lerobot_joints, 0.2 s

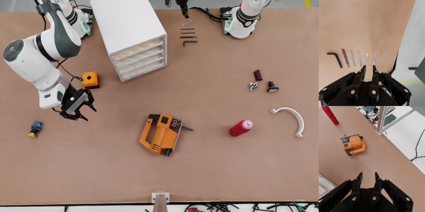R joints 4 12 15 -114 14 145 -44, 630 -281 257, 23 30 -93, 79 -61 0, 45. L joints -55 8 -46 -148 2 133 -14, -81 188 74, -3 34 -94, -100 -3 2, 27. Camera 868 15 1010, -34 -1 -94, 1 100 -1
{"right_j1.pos": 3.6, "right_j2.pos": 12.5, "right_j3.pos": 15.1, "right_j4.pos": -114.2, "right_j5.pos": 14.0, "right_j6.pos": 144.6, "right_j7.pos": -44.5, "right_grip.pos": 51, "left_j1.pos": -54.6, "left_j2.pos": 8.0, "left_j3.pos": -46.0, "left_j4.pos": -147.9, "left_j5.pos": 2.1, "left_j6.pos": 133.5, "left_j7.pos": -13.6, "left_grip.pos": 30}

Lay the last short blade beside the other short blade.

{"right_j1.pos": 3.6, "right_j2.pos": 12.5, "right_j3.pos": 15.1, "right_j4.pos": -114.2, "right_j5.pos": 14.0, "right_j6.pos": 144.6, "right_j7.pos": -44.5, "right_grip.pos": 50, "left_j1.pos": -52.1, "left_j2.pos": -1.0, "left_j3.pos": -46.2, "left_j4.pos": -148.9, "left_j5.pos": -3.6, "left_j6.pos": 128.1, "left_j7.pos": -5.5, "left_grip.pos": 30}
